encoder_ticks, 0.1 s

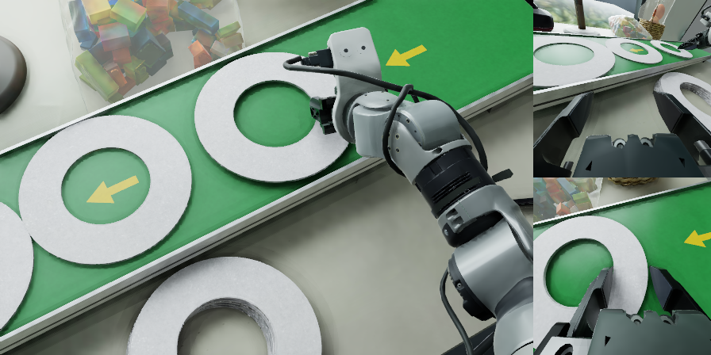R joints -50 -38 11 38 53 45 -18, 434 -282 53, 71 -19 -67, -27 -96 -1, 48. L joints 3 27 11 -10 -26 23 -38, 305 164 51, 80 -53 -28, -50 -85 19, 83. Camera 64 26 673, 44 -25 -86, -49 -87 0
1480,1612,2172,2482,2653,2561,1838,48,2085,2359,2171,1938,1752,2313,1614,83

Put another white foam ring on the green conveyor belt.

1480,1621,2179,2493,2644,2540,1845,42,2085,2359,2171,1938,1752,2313,1614,83
